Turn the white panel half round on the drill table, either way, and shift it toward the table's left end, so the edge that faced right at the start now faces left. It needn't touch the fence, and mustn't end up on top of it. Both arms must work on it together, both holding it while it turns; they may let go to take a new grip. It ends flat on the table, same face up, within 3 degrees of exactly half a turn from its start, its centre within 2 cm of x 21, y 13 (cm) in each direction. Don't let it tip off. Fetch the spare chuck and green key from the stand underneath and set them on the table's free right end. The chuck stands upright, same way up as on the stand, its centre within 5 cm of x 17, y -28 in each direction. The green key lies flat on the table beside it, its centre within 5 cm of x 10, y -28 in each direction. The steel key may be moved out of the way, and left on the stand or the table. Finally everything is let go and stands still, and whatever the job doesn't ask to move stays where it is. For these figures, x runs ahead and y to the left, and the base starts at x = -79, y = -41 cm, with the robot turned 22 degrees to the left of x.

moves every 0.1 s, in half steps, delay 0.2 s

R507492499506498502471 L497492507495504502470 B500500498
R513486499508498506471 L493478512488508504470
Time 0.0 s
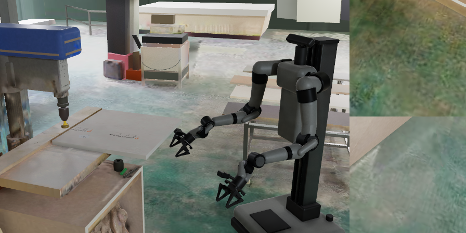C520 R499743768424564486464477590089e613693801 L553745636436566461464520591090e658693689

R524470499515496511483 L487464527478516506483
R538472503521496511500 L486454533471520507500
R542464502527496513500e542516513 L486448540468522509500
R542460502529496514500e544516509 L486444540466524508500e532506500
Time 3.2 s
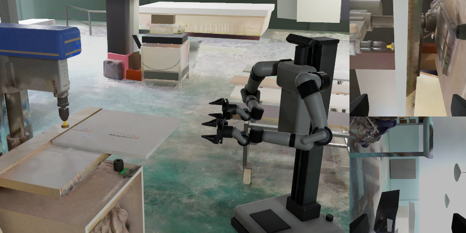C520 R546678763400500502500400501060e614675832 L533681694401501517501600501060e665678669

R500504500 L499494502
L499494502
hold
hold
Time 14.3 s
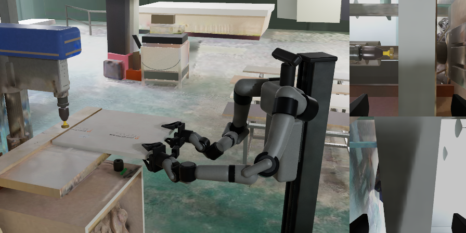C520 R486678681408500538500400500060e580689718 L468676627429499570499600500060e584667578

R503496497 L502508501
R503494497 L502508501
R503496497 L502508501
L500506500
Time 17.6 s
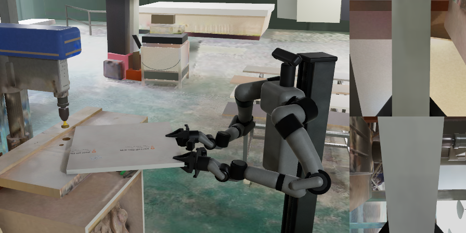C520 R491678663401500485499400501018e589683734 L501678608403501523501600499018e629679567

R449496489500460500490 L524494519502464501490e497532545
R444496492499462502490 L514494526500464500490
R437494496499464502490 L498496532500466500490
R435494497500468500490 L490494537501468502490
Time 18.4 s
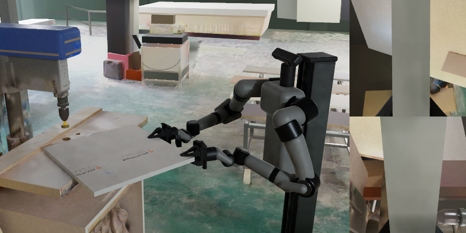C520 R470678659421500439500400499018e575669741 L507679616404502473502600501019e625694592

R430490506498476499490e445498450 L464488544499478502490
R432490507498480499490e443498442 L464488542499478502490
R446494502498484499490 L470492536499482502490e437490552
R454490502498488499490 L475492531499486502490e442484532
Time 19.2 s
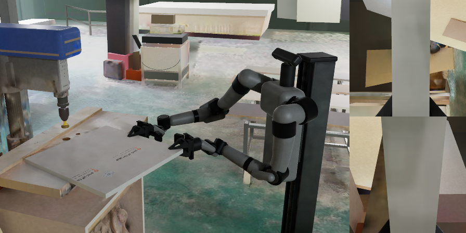C520 R450678661440500420500400500018e556665726 L495678629414502449501600501018e603695615

R499494498 L501496502e494496490
R499494498 L501494502
R499494498 L501496504
R499494496 L501496504
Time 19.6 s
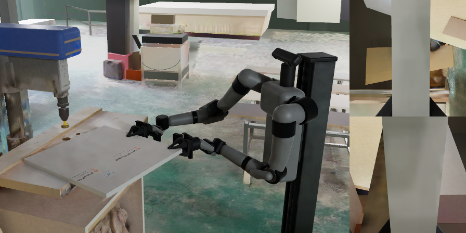C520 R449678661440500420500400500018e555666724 L495678630415502448502600501018e602694616

R499496496 L501496502
R499496496 L501496502
R499496498 L501498504
R499496498 L501498502
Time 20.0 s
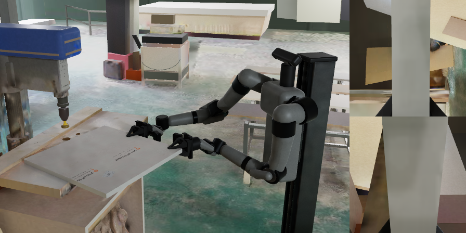C520 R449678661440500420500400500018e555666724 L495678630415502447502600501018e602694615

R499496498 L501498504
R499494498 L501498504
R499494498 L501498502
R499494498 L501498504
R499496498 L501498504500502500532
R501496498 L501498504500502500532
R499496498 L502498501500500500528
R499494498 L497506487501498498508
R501496498 L499508489
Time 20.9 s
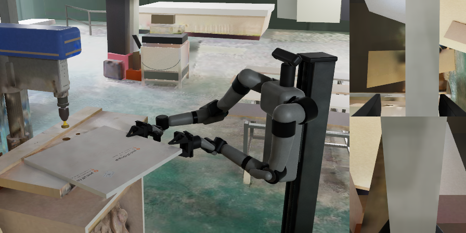C520 R448678661440500420500400500018e555666724 L495677632414500449500600500045e601694615

R500496500 L499506496
R500496500 L499504498
R501496498 L509504488501504498500
L518504478500508500500
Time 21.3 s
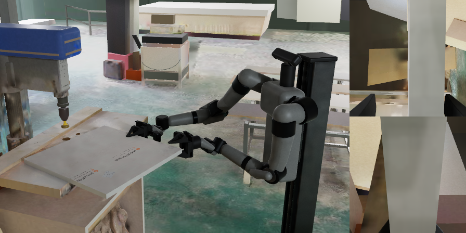C520 R448678661440500420500400500018e555666723 L495676631414500448500600500049e602694613

R500496500 L529508454501518498500
L537506439499526498500
L532502417496532501500e555460339
L520508406496538499500e565442337
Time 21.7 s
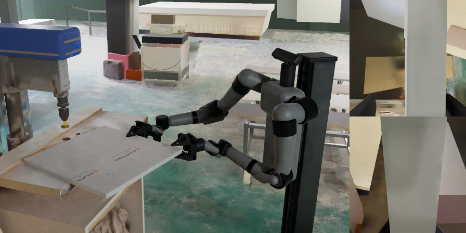C520 R448678661440500420500400500018e555666723 L499676624410501456500600502049e607693603

L500502399494538500500
L490502411496538499500
L478514426497538495500
L468514432497538497500
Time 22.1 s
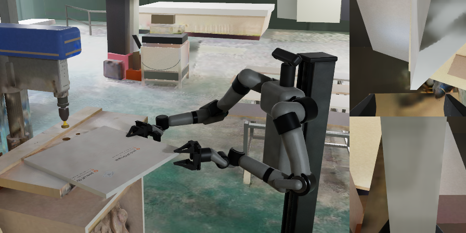C520 R448678661440500420500400500018e555666723 L500675606402499480499600500049e618684575

L455510443499538498500
L444516446499536496500e471450461
L433502456500536500500
L426494460499534502500
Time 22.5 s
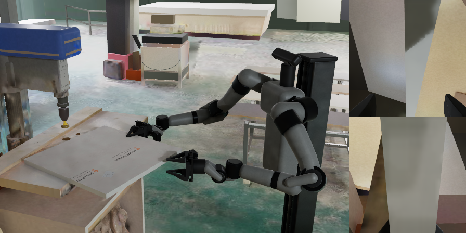C520 R448678661440500420500400500018e555666723 L492678593400501508501600500049e621673563

L422492473499534502500
L421488487501534502500
L428484498503528503500e406494535
L437482504501524502500e410494543
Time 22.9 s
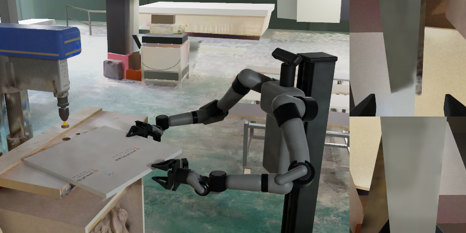C520 R448678661440500420500400500018e555666723 L477680586407502537502600499049e606667562

L455490513502520501500
L466498512502514501500
L481494508499506502500
L491494504e492504508
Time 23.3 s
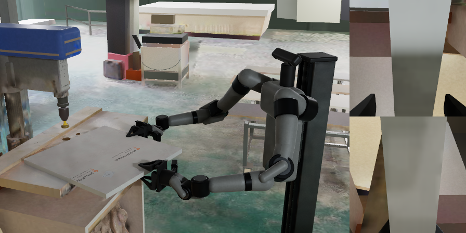C520 R448678661440500420500400500018e555666723 L468678586412501548501600500049e593665567

hold
hold
L502512507
L502510507
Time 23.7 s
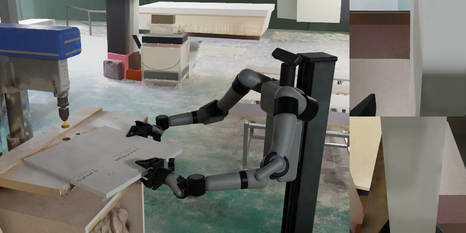C520 R448678661440500420500400500018e555666723 L466675586413499549499600499049e589664569

L503508505
L501506504
hold
hold
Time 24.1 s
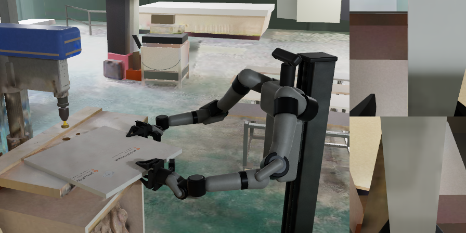C520 R448678661440500420500400500018e555666723 L466677586413500549500600499049e590664569

hold
hold
L501500498500500500460
L501500498500500500460
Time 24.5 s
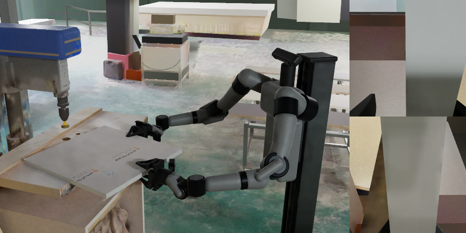C520 R448678661440500420500400500018e555666723 L466677587413500549500600499049e590665569

L501500498500500500464
L501492498501500502482
L500494500502500501482
L500494500502500501482
